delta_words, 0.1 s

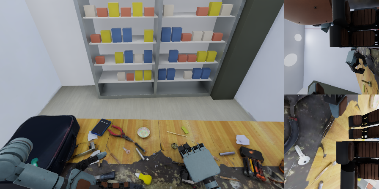R 194 622 316, 8 94 33, -11 33 -94, 22, tips -72 -78 103, -73 -109 110, -51 -121 109, -14 -81 61, 5 -92 52. L -103 477 199, 76 -61 23, 65 66 -39, 146, tips -81 47 121, -118 210 87, -92 222 82, -12 82 61, 8 92 53. Base. Camera 664, 0 61 79, 100 0 0

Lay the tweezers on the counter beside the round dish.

R left 6 down 2 away 1 tipaway 0 open 1r500500500 L right 0 tipaway 0 open 1t501500500r500500500l500500500 B500500500
